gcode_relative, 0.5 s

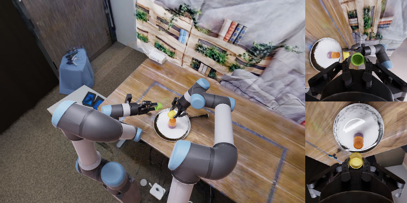R 513 189 166, -43 34 -83, -55 -83 -5, 41. L 427 286 268, 75 -61 -26, 13 -25 96, 46. Camera -93 -58 1262, 46 31 -83, 56 -83 0

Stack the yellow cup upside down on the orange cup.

T1 G91 G1 X-1.3 Y-2.6 Z-14.0 A-6.0 B-7.5 C0.4 S1.6
T2 G91 G1 X0.0 Y0.0 Z0.0 A0.0 B0.0 C0.0 S37.3
